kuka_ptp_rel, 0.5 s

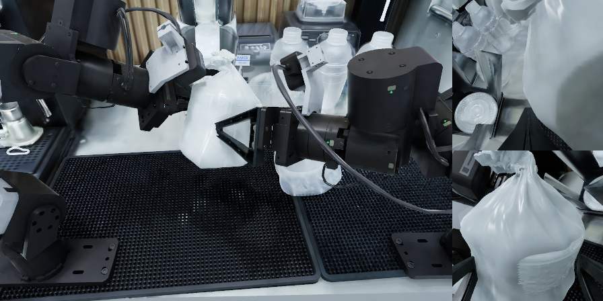R joints 85 64 20 29 28 33, 105 20 178, 53 82 -22, 70 -57 -43, 97. L joints -37 45 27 -13 23 42, 187 90 168, 40 -78 -48, -89 -20 -41, 0. Camera -237 51 427, 76 -1 -65, -2 -100 0

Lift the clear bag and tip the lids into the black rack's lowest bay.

R: PTP_REL {A1 -10.06, A2 -4.33, A3 1.49, A4 -4.57, A5 -19.06, A6 4.79}
R: GRIP(95.0)
L: PTP_REL {A1 -5.81, A2 -2.34, A3 4.46, A4 -7.56, A5 -11.68, A6 -10.58}
